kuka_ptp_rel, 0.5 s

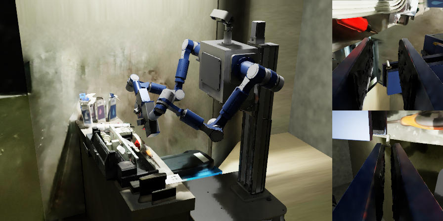R joints -67 111 100 -89 33 108 9, 434 12 133, 0 82 -58, 1 -58 -82, 4. L joints -118 -103 106 -93 -48 96 -37, 464 39 137, 0 -82 -57, 0 -57 82, 20. Camera 940 1678 841, -32 -88 -34, -94 34 0

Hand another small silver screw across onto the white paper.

R: PTP_REL {A1 -0.21, A2 0.11, A3 -0.17, A4 -0.28, A5 -0.21, A6 -0.24, A7 0.20}
R: GRIP(0.4)
L: PTP_REL {A1 0.67, A2 -0.79, A3 0.90, A4 0.07, A5 0.98, A6 -0.61, A7 -0.22}
L: GRIP(14.2)
